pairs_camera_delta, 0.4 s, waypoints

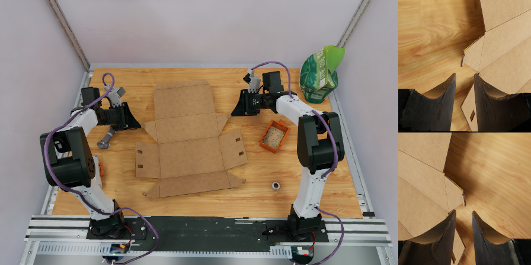R 148 -78 1059, -68 0 73, 73 -9 68, 24. L -248 -28 1036, 60 -7 80, 79 -11 -60, 23. Camera 956, -1 -50 -87

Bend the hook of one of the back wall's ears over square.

R: position x=-14 y=+1 z=+8 rotation rx=-0.5 ry=+0.3 rz=+0.4 grip=-1 | L: position x=+6 y=-5 z=+14 rotation rx=+0.1 ry=+0.1 rz=+0.0 grip=-1
